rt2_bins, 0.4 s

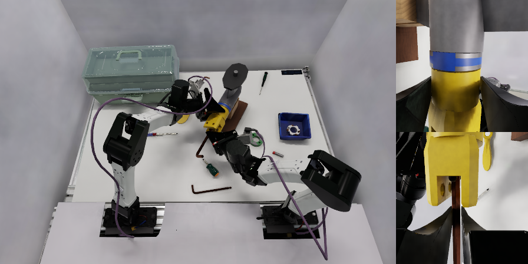R 284 -9 150, 92 34 -21, -13 -25 -96, 10. L 380 -48 152, 23 -92 -32, -15 -36 92, 63. Camera -167 25 946, 50 2 -87, -1 -100 -2

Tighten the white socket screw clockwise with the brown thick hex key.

0 128 128 128 128 128 128 255 123 126 126 79 155 120 76
